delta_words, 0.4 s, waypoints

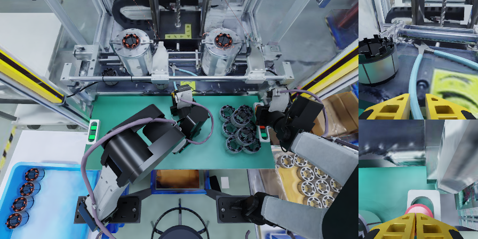R 316 577 254, -4 70 71, 100 6 1, 0. L 0 576 325, -24 15 96, 97 -2 25, 13. Camera 591, 0 94 34, 100 0 0

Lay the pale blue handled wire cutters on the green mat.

R right 1 down 7 near 5 tipnear 2 cw 1 L right 7 up 11 near 34 tipaway 1 ccw 2 close 13
